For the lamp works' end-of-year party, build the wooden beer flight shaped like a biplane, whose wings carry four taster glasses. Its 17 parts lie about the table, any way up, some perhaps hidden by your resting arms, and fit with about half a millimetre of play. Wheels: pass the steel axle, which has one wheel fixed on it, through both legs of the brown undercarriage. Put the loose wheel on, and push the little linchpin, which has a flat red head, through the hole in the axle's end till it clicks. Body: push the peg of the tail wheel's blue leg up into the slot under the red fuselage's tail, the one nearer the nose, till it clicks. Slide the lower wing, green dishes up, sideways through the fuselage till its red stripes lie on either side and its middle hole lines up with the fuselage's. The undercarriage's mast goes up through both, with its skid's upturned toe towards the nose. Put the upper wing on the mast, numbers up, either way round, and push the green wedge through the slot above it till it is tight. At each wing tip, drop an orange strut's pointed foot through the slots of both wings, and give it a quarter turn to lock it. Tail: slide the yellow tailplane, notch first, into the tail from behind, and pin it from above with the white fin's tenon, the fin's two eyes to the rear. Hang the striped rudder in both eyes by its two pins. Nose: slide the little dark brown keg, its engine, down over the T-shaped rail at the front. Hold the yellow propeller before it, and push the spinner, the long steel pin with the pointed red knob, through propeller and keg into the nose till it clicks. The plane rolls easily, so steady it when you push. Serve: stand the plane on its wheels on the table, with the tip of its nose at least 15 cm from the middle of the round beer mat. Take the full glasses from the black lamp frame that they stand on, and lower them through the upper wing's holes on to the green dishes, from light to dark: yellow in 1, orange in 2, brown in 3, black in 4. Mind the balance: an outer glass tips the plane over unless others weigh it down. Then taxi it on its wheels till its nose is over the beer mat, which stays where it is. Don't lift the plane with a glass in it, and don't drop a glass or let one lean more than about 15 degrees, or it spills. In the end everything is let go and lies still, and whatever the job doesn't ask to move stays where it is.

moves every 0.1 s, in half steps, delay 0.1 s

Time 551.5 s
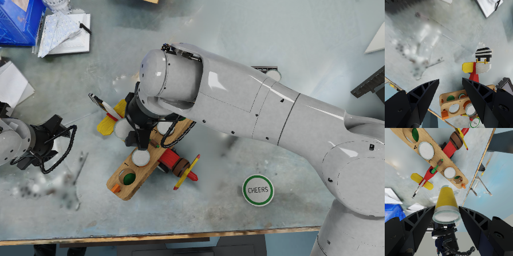C570 R460673313453588495511500401052e558607278 L413702315511596525559474576059e399604227

R459556477502458504490e463540538
R455582459500442504490e451558547
R460596445498434502490e445570548
R472602436496430500490e443576544
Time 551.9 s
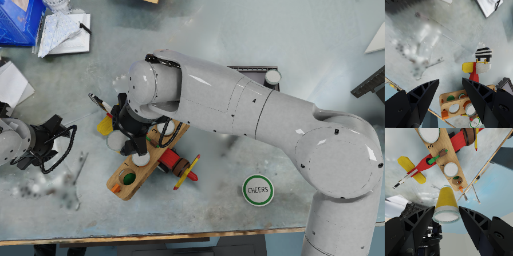C570 R452688306456587478548502413052e551616284 L413702315511596525559474576059e399604227

R488596437496434498490e447574534
R499580450498446498490e460562525
R500550468498466498490e475540514
R499520486498488500490e488516505
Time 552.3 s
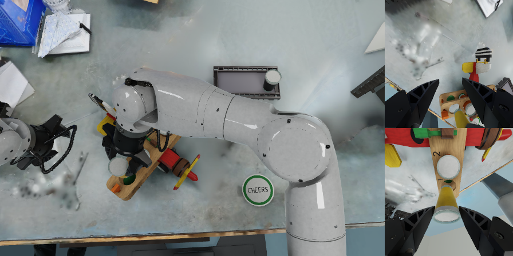C570 R452704296470588462578500438052e543627290 L413702315511596525559474576059e399604227

R496504496
hold
hold
hold
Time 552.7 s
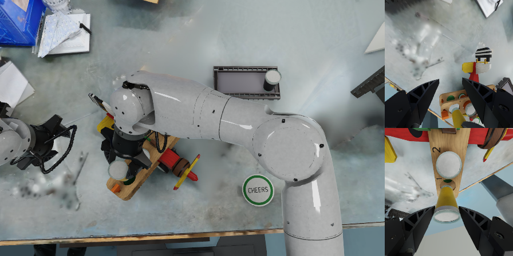C570 R451704296470587462579501438052e542629290 L413702315511596525559474576059e399604227

R504508500
R504512500
R506516498
R506518498
R504514498
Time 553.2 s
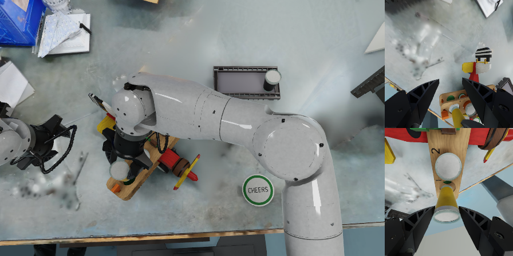C570 R452706296469587462579501438052e542629290 L413702315511596525559474576059e399604227

R502512500
R502510500
R502510498
R500510498
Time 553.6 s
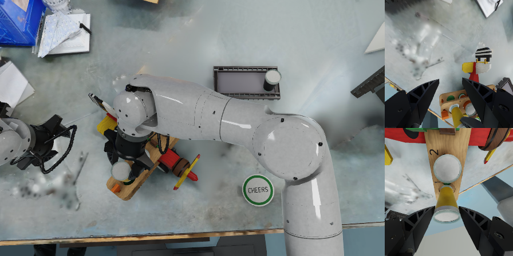C570 R452708296469587462579501438052e542630291 L413702315511596525559474576059e399604227

R502512498
R502512500
R500510498
R500510498
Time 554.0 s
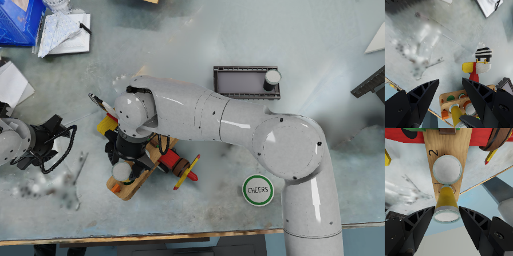C570 R452709296469587462579501438052e542631291 L413702315511596525559474576059e399604227

R500510500
R502512500
R500512500
R500510498
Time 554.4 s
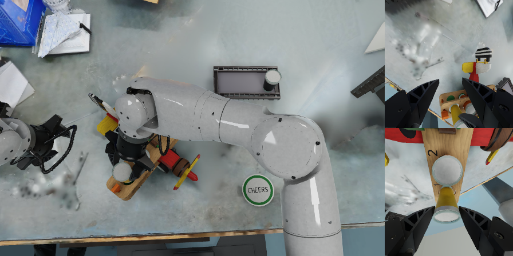C570 R452711296470587462579501438052e542631291 L413702315511596525559474576059e399604227

R500510498
R502510498
R502512498
R500512498
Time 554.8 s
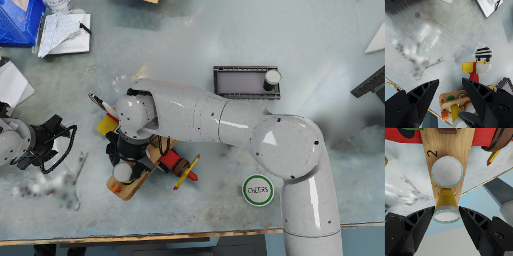C570 R452712296469587462579501438052e542632291 L413702315511596525559474576059e399604227

R500510498
R500510500
R500510500
R500510500
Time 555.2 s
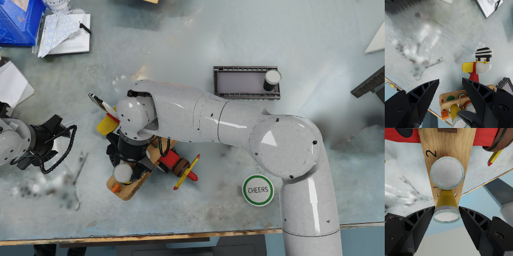C570 R452714296470587462579500438052e541633292 L413702315511596525559474576059e399604227

R500510500
R500512500
R500512500
R500510500
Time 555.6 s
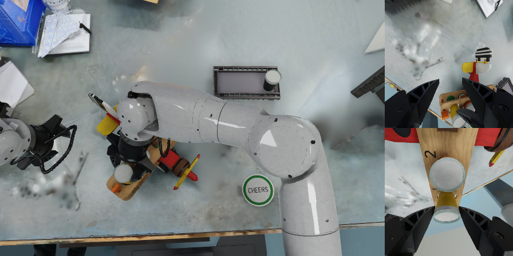C570 R452715296470587462579500438052e541634292 L413702315511596525559474576059e399604227

R500510500
R500510500
R502510498
R500510500
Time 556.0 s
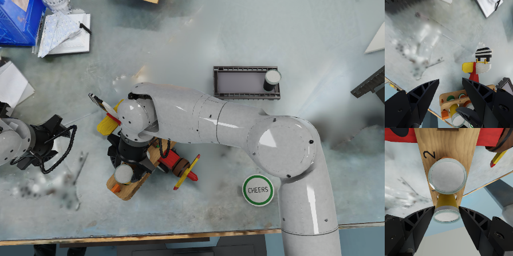C570 R452717296469587462579501438052e541634292 L413702315511596525559474576059e399604227

R500510498
R500508500
R502504500
hold
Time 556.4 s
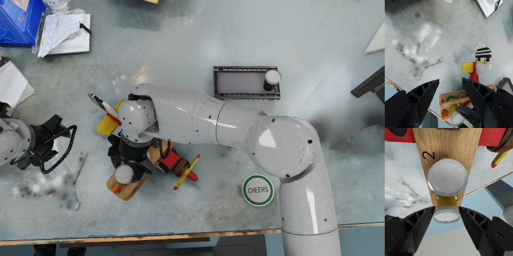C570 R452718296470587462579501438052e541635292 L413702315511596525559474576059e399604227

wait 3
R500506498
R500508498
R500508498
R500508498
R500510498
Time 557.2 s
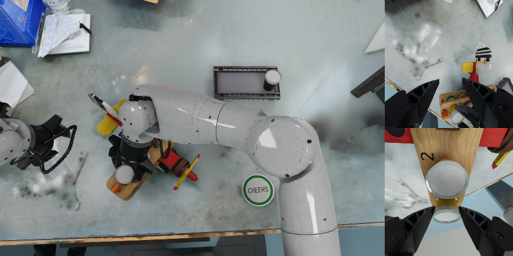C570 R452719296469587462579501438052e541635292 L413702315511596525559474576059e399604227

R500510498
R500508498
R500508498
R498508498
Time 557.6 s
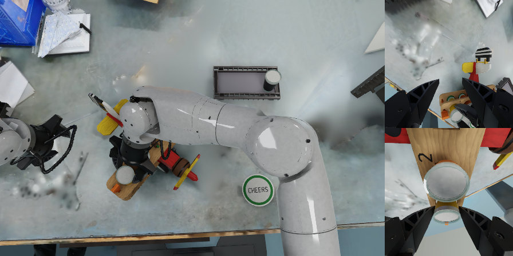C570 R452721296469587462579501438052e541636293 L413702315511596525559474576059e399604227

R498506498
R500504498
R500504500
R500504500
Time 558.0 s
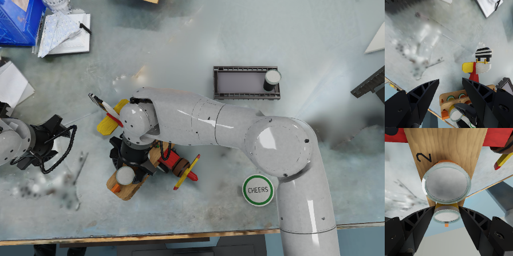C570 R452722296470587462579500438052e540637293 L413702315511596525559474576059e399604227

R500504500
hold
hold
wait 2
R500502500500500500514
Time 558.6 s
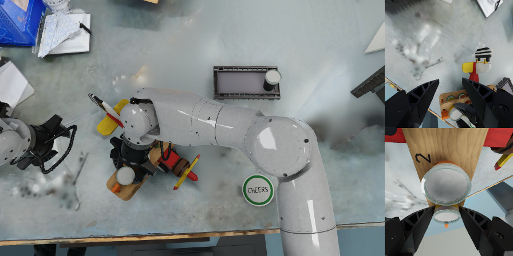C570 R452722296470587462579500438052e540637293 L413702315511596525559474576059e399604227

R500502500500500500513
R500500500500500500511
hold
hold
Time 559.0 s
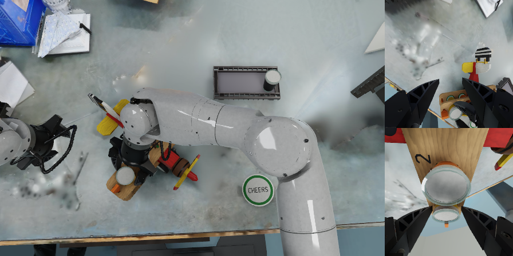C570 R452722296469587462579500438064e541637293 L413702315511596525559474576059e399604227

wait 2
R502492504
R505482508
R507474513
R507472513
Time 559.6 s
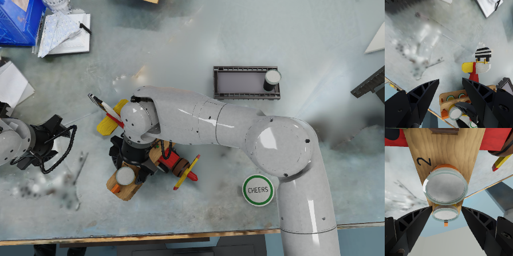C570 R453720297470587462579500438064e541636293 L413702315511596525559474576059e399604227

R505474510
R505476508
R502484506
R500492502
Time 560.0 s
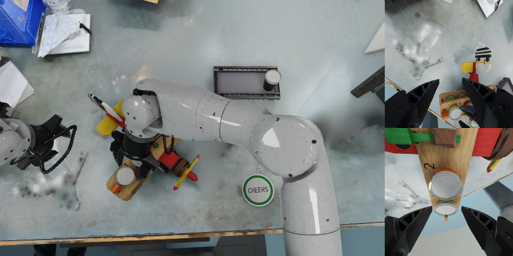C570 R455716299470587462579500438064e542634292 L413702315511596525559474576059e399604227

R498496500
R498496500
R498496498
R498496498
R498496498
R498496498
R498496498
R498496498
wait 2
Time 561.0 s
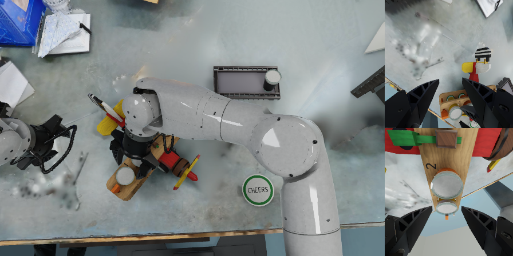C570 R454716299470587462579500438064e545633292 L413702315511596525559474576059e399604227

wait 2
R518496529498514496500e514494499
R569486603495552492500e554480500
R641472686489596487500e605468493
R705458723483622489500e636464481
R735454703478626494500e640468470
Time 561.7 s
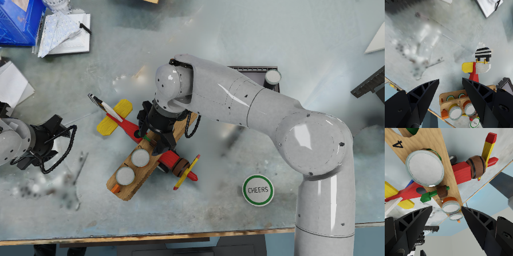C570 R478709328456586475531488406064e558629290 L413702315511596525559474576059e399604227

R722460652478608498500e621478462
R654476587486568501500e578490471
R568492533496528500500e533496486
R518500507500506500500
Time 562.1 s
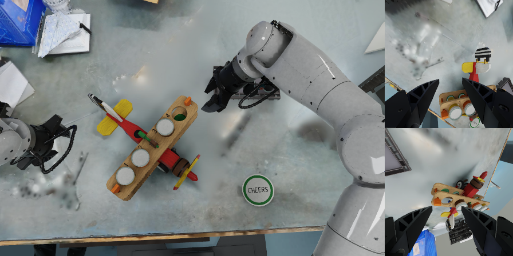C570 R509704349447585492479478405064e576626286 L413702315511596525559474576059e399604227

hold
hold
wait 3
R526518528500514494500e498506504
R596554587501548482500e501520508
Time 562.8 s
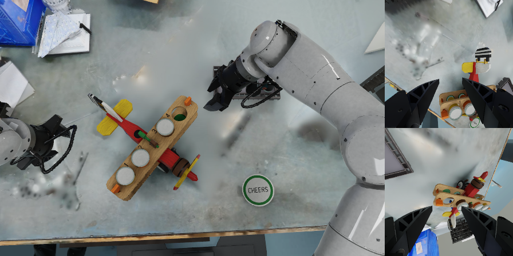C570 R511704351448585494476478406064e577627286 L413702315511596525559474576059e399604227

R689592637502580468500e505536514
R759602638503592456500e507546517
R770584601503582454500e507542513
R687546551504552466500e506526506
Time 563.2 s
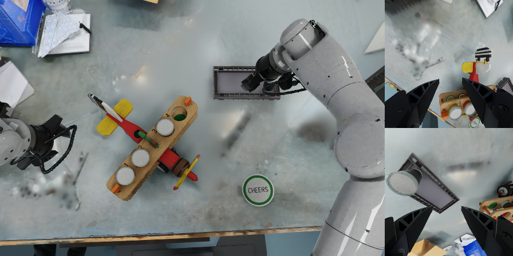C570 R556722376477595519423494436064e578633288 L413702315511596525559474576060e399604227

R581518518501522484500e502510502
R514502503
hold
hold
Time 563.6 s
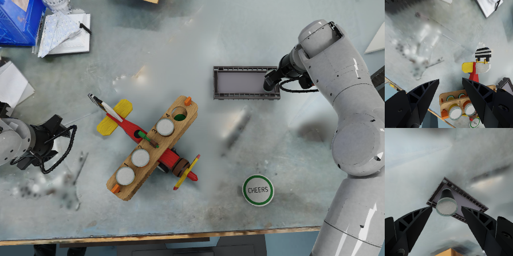C570 R567724378485597522417500444064e578635289 L413702315511596525559474576060e399604227

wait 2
R498512500500500500509
R496520502502500500509
R494522504502500500505
R492518503
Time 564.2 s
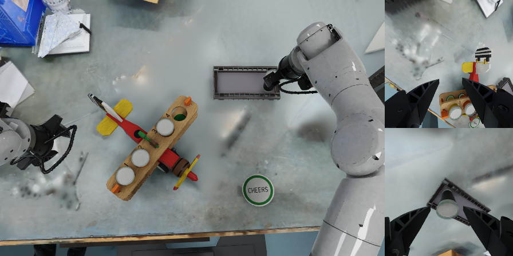C570 R567727378486597522417500444072e578637289 L413702315511596525559474576060e399604227

R494518506
R493516508
R494512506
R496506504
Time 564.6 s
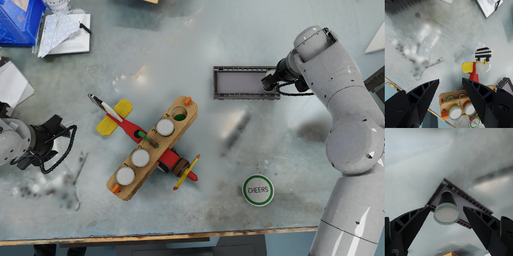C570 R566731379486597522417500444072e577639290 L413702315511596525559474576060e399604227

R496502504
R496502504
R496500504
R496500502
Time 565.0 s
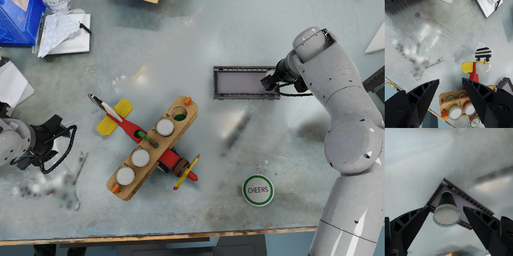C570 R566732379486597522417500445072e577640290 L413702315511596525559474576060e399604227

R496498502500500500460
R496498502500498500460e492496503
R496498502500498500460
R500500500500500500460
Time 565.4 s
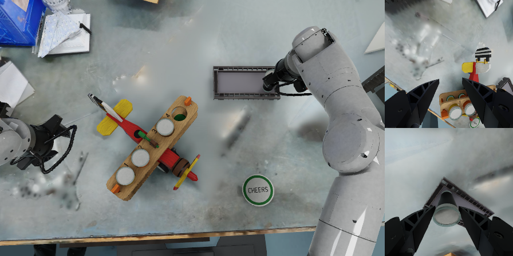C570 R565732379486597522417500444052e576640291 L413702315511596525559474576060e399604227

R500500500500500500460
R500500502500500500460
R500488500
R500478500
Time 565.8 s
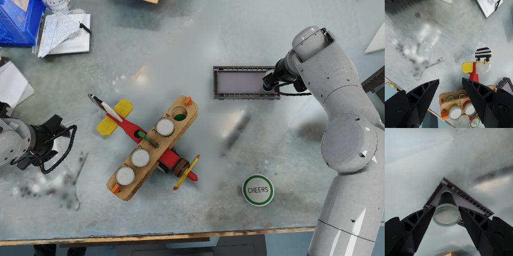C570 R565732379486597521417500444052e576639291 L413702315511596525559474576060e399604227

R500468502
R500466504
R500468502
R500468502
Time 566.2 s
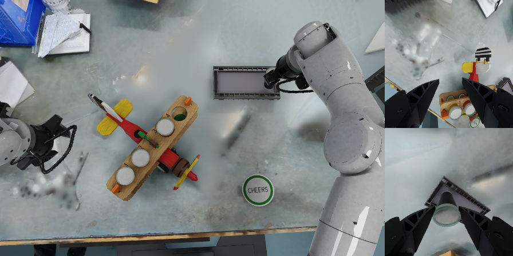C570 R565726379486597521417500444052e576637290 L413702315511596525559474576060e399604227

R500468502
R500468502
R500470502
R500468502
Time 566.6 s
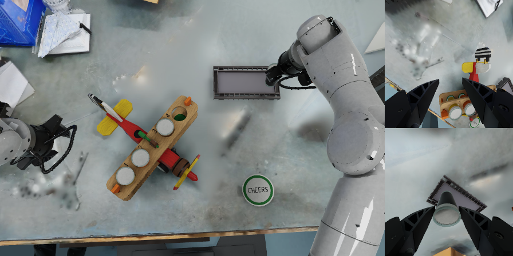C570 R565721379486597521417500444052e576634289 L413702315511596525559474576060e399604227

R500480502
R498490504e492488499
R498496502e492492499
R500494502
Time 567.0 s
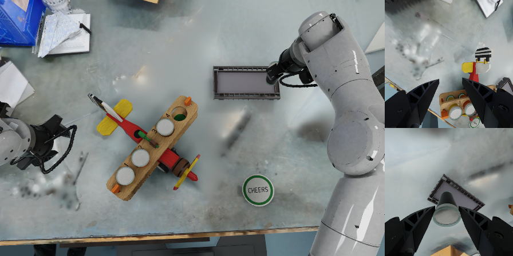C570 R565719379486597521417500444052e575632289 L413702315511596525559474576060e399604227

R500492504
R500494504
R500494504
R500496502
R500496502
R500496502
R500496502
R500496502
R500494504
R500494504
R500494504
R500496502
R500496502
R442470500504486504490e488482497
R301406478503450512490e452446493
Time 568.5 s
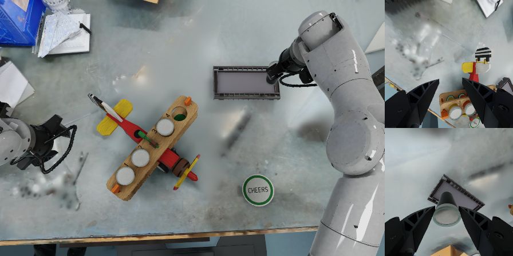C570 R563718379485597521419500442052e572629288 L413702315511596525559474576060e399604227

R159338422503410516490e411408480
R256382437503436510490e435434481
R281396389502432500490e432434471
R285402333499418488490e421426456
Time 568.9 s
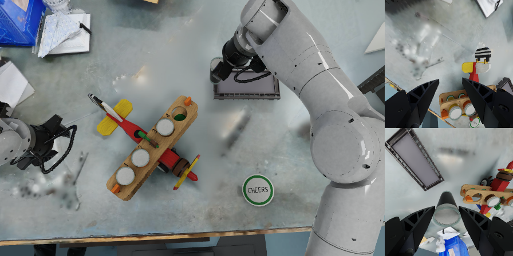C570 R514695364473596509456496410052e560617285 L413702315511596525559474576060e399604227

R328416376500440496490e438444466
R427466431500468494490e467474480
R476490468500486494490e487488491
R479488483502492500490
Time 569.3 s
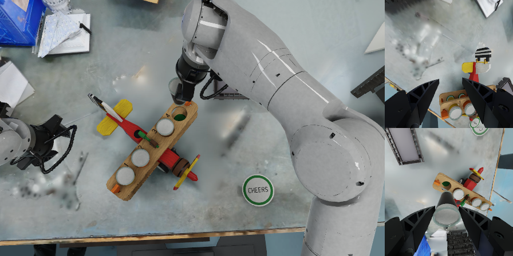C570 R488683343475597499487496401052e552610280 L413702315511596525559474576060e399604227

R498496500
R498494500
R496494500
R498494500
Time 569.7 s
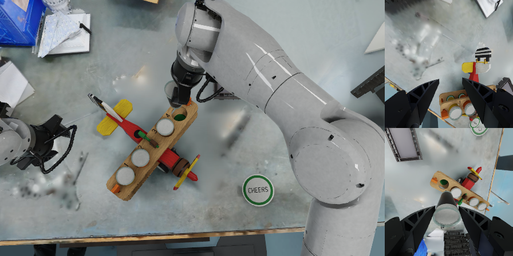C570 R488683344475597500487497401052e553611281 L413702315511596525559474576060e399604227

R498494500
R496494500
R496494502
R496494502
R496494502
R496494500
R496496500
R498496500
R498496500
R500526502502500500490e509512509
R506586506504502498490e534540530
R508632501504502498490e551568546
R503610492504500500490e546562537
R497546490e523530516
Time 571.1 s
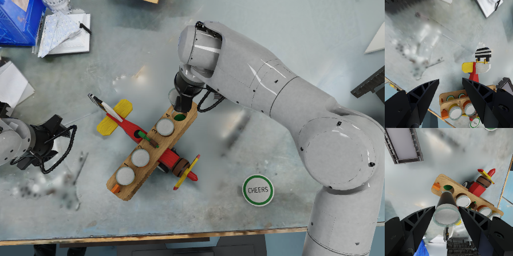C570 R490703345477597505486502401052e558617285 L413702315511596525559474576060e399604227

R496506496
hold
hold
hold
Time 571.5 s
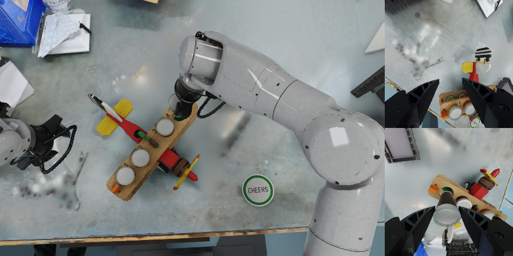C570 R489704345476597505487502401052e560620287 L413702315511596525559474576060e399604227

R500504500
R500508500
R500510500
R500510500
R500510502
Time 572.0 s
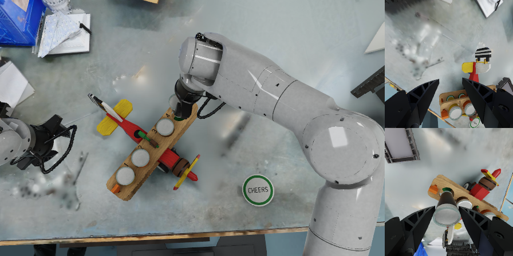C570 R490706345476597505486502401052e560621287 L413702315511596525559474576060e399604227

R500512502e488498499
R500510502e488496499
R504508502
R502506502
